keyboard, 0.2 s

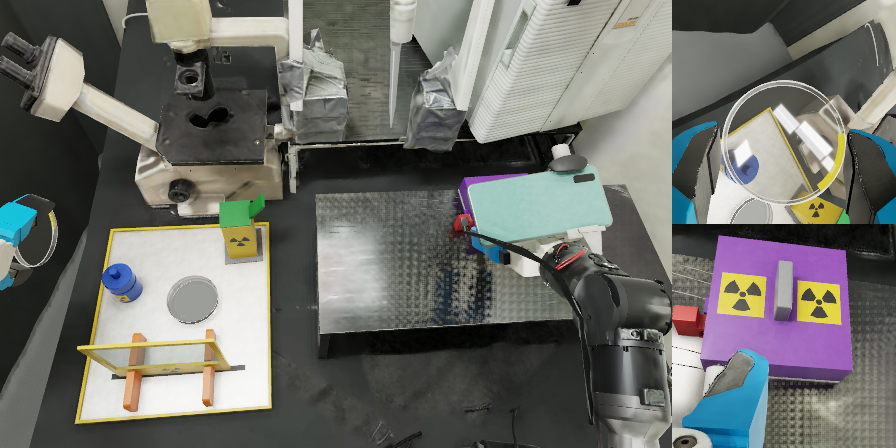R 286 625 363, 1 73 68, 99 -10 9, 44. L -421 634 343, -15 71 69, 37 -61 70, 97. Camera 856, 5 86 51, 100 -6 0

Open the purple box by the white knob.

R> d1 f5 s2 L> x4
